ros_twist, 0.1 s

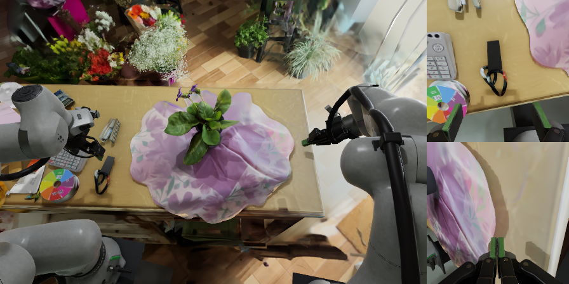R 574 -311 57, -11 70 -71, 10 -70 -71, 0. L 313 488 172, -1 0 -100, -6 -100 0, 86. Camera 11 -18 976, 47 9 -88, 18 -98 0

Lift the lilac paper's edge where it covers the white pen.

right_twist: {linear: {x: -0.008, y: 0.027, z: -0.074}, angular: {x: 0.00, y: 0.00, z: 0.00}}
right_gripper: {position: 0.000}
left_twist: {linear: {x: -0.001, y: 0.003, z: 0.000}, angular: {x: 0.00, y: 0.00, z: 0.00}}
left_gripper: {position: 0.085}
